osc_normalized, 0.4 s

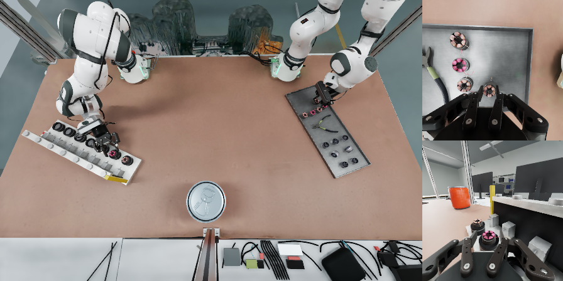R 578 -543 70, 83 51 -22, 52 -85 -1, 62. L 226 686 28, -12 -7 -99, -94 -31 13, 36. Camera 818 25 943, -33 -2 -94, 0 100 -2

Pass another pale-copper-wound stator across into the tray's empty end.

[0.000, 0.000, 0.000, -0.003, 0.003, -0.005, 0.52, 0.003, 0.001, 0.010, -0.002, 0.006, 0.000, -0.09]
